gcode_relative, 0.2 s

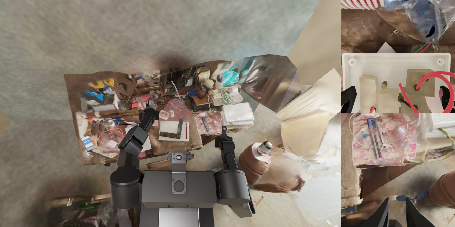R 398 -279 130, 66 1 -75, 0 -100 -1, 19. L 619 212 34, 33 13 -93, 20 -98 -7, 98. Camera -184 15 1275, 56 2 -83, 1 -100 -2

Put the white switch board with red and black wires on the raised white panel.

T1 G91 G1 X0.0 Y0.0 Z0.0 A0.0 B0.0 C0.0 S19.8
T2 G91 G1 X1.5 Y-0.6 Z3.3 A-0.1 B-0.5 C-0.1 S99.1
